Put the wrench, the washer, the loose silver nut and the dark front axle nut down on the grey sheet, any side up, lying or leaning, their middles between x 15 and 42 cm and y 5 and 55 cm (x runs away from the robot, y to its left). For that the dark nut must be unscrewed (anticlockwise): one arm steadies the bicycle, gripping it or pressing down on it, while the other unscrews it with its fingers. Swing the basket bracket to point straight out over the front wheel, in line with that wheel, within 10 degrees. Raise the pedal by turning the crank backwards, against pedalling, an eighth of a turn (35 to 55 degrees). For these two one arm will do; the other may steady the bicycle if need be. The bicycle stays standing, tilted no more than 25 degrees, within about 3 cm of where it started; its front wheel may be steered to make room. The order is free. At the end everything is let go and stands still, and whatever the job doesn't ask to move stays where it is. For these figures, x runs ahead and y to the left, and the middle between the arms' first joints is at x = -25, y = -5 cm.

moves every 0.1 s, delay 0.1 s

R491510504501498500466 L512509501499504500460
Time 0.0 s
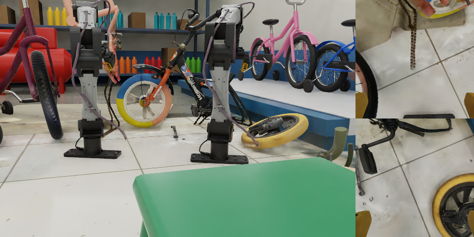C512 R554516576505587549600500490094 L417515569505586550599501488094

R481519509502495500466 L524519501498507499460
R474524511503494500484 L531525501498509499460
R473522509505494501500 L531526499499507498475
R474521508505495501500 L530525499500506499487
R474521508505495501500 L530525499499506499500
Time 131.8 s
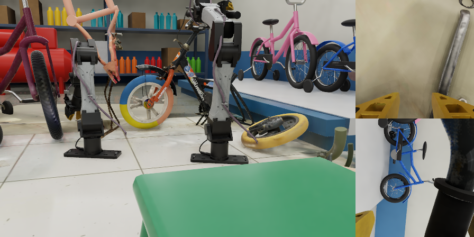C512 R558463598580505560497401511088 L371578623463586535573504568030

R484479467507500501500 L528476493506516501500
R492478466507501501500 L524478496506514501500
R495476465509502502500 L522481496506513500500
R493476465510501503500 L523481494506513500500
R496476466509501503500 L522479497507512500500
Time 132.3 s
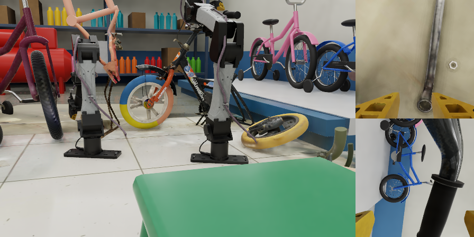C512 R548464594579504561495401513088 L378577616468585541583504556030

R499477467509501503500 L520479499507511500500
R500477469510501504500 L519481500507510500500
R501477469510500504500 L518482500506509500500
R501477470510500504500 L517482500506509500500
R501478470510500504500 L517481500506509500500
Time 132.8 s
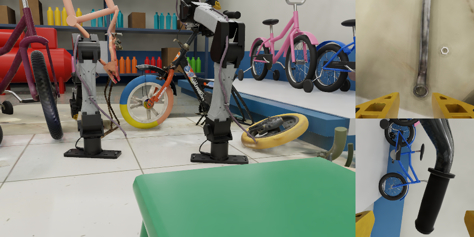C512 R545463591579503561493401514088 L381576614471584545587504549030

R503479472510500504500 L515482501506508500500
R505479475509500504500 L513482503506507500500
R507479476508500504500 L512483505506505500500
R507479477508500504500 L511483505506505500500
R507478478509499505500 L511483505506504500500
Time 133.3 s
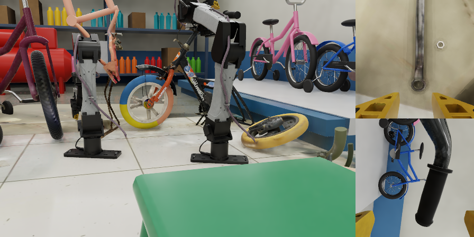C512 R543463589580502560493401513088 L383575612472584546589504546030

R507477478510499506500 L510482505506504500500
R507476479511499506500 L510482505506504500500
R507473479513499507500 L509482505506504500500
R506474479513499506500 L510482505506504500500
R506474479512499506500 L510483505506504500500
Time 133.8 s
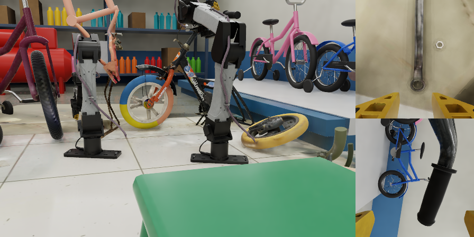C512 R543464589580503560492401515088 L383575612472584547589504546030

R506477479509499505500 L510483505506504500500
R506479479508499504500 L510483505505504500500
R506475480512499506500 L510483504505504499500
R506475480512499506500 L509482505505504500500
R506477480510499505500 L509482505505504500500
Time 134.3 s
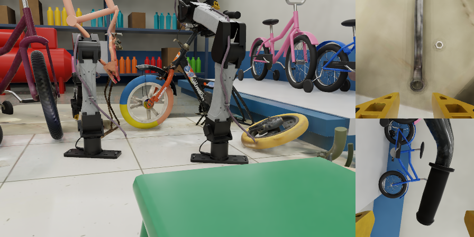C512 R543463589580503560493401514088 L383575613472584547589504546030

R506477480509499505500 L509482505505504500500
R506477480509499505500 L509482505505504499500
R506476480511499505500 L509482505506504499500
R506474480512499506500 L508484505505503500500
R506477480510499505500 L507487504504503500500
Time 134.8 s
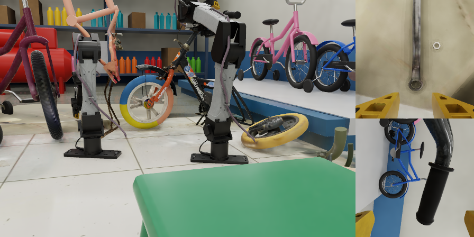C512 R543463589580502560494401513088 L384574613473583548589503545030

R506479480508499504500 L507488504504503500500
R506478480509499505500 L506488504504502500500
R506478480509499505500 L506488504504502500500
R506476480511499505500 L506489504504502500500
R506475480512498506500 L505489503504502500500
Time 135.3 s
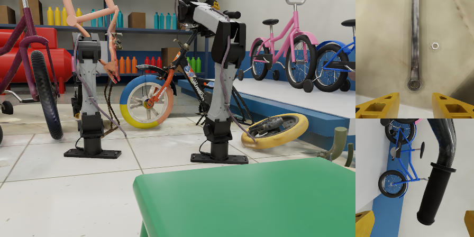C512 R543464589580503560493401514088 L384574613473583548589503545030

R506477480510498505500 L505489503504502500500
R506480480508499504500 L505489503504502500500
R506479480508499504500 L505489503504502500500
R506479480508499504500 L505489503504502500500
R506478480509499504500 L505491503503502499500
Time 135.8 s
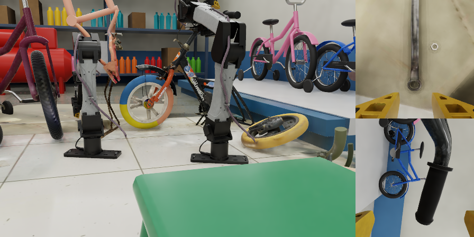C512 R543463589580502560493401513088 L384573613473583549589503545030

R506478480509499505500 L504496502
R506479480509498505500 L503499501
R506478480510498505500 L502500500
R506476480512498506500
R506477480510499505500
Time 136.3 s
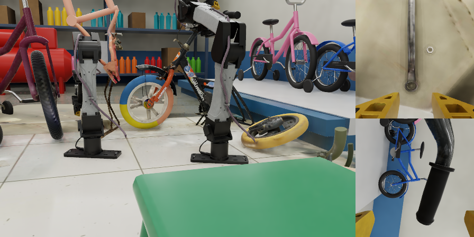C512 R543463589580503560493401514088 L385571614474582552590501544030

R506478480509498504500
R506478480509498505500
R506479480509499504500
R506478480509499505500
R506478480509498505500
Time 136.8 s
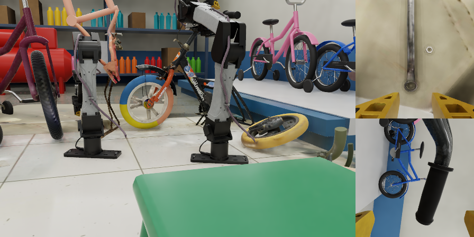C512 R543463589580502560493401513088 L385571614474582552590501543030

R506478480510498505500
R506475480512498506500
R506476480511498505500
R506478480509498504500
R506479480508498504500
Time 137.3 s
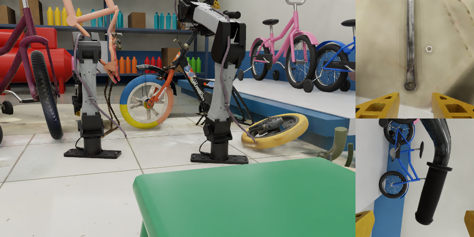C512 R543463589580502560494401512088 L385571614474582552590501543030

R506480480508498504500
R506479479509498505500
R506479480509498505500
R506478480510499505500
R506477480511498506500
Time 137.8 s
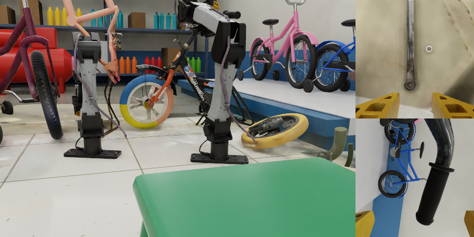C512 R543463589580503560492401514088 L385571614474582552590501543030

R506477480511498506500
R506477480510498505500
R506477480510498505500
R506477480510498505500
R506477480510498505500
R506477480510498505500
R506477480510498505500
R506477480510498505500
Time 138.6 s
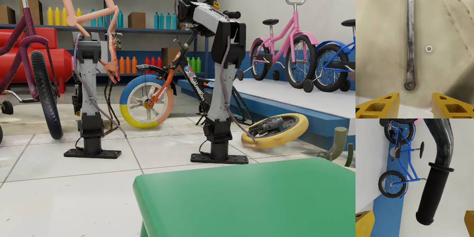C512 R543463589580502560493401513088 L385571614474582552590501543030

R506480481508499504500
R505485486506499503500
R503491493503500502500
R501495498
R500496499
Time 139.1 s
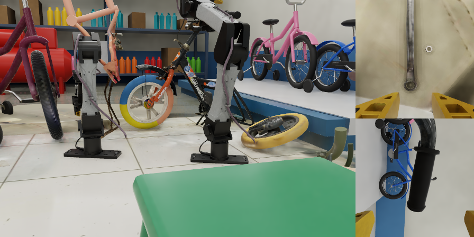C512 R545458584579501561496400507088 L385571614474582552590501543030

R499497500
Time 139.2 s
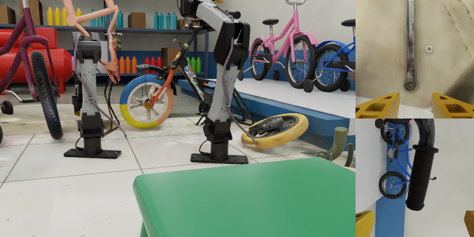C512 R545458583579501561496400507088 L385571614474582552590501543030

done
